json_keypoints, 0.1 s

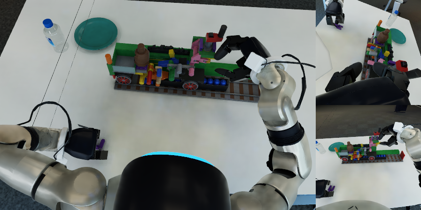R 356 -93 238, 7 77 -63, 94 16 30, 23, tips -15 64 132, -15 94 129, -51 38 63. L 149 229 11, 17 -5 -99, -18 -98 2, 13, tips 2 70 124, 4 90 130, 43 37 57. Camera -4 10 699, 44 6 -90, 14 -99 0
{"right": {"points": [347.4, -185.4, 313.8, 336.2, -96.3, 231.4, 376.3, -89.5, 244.3], "thumb": [-15.0, 64.2, 131.7], "index": [-15.0, 94.4, 129.0], "middle": [-50.7, 38.3, 62.9]}, "left": {"points": [129.3, 234.5, 129.0, 146.2, 212.6, 11.0, 152.1, 244.8, 10.5], "thumb": [2.5, 70.0, 124.1], "index": [4.0, 90.4, 130.3], "middle": [42.7, 37.0, 57.3]}}

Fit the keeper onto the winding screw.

{"right": {"points": [328.6, -170.5, 310.9, 315.8, -94.2, 215.9, 358.9, -79.8, 234.4], "thumb": [-14.9, 64.7, 131.6], "index": [-14.9, 93.9, 128.9]}, "left": {"points": [131.3, 234.6, 129.0, 149.5, 219.9, 10.9, 153.0, 239.6, 10.6], "index": [4.0, 90.5, 130.3], "middle": [42.7, 37.0, 57.2]}}
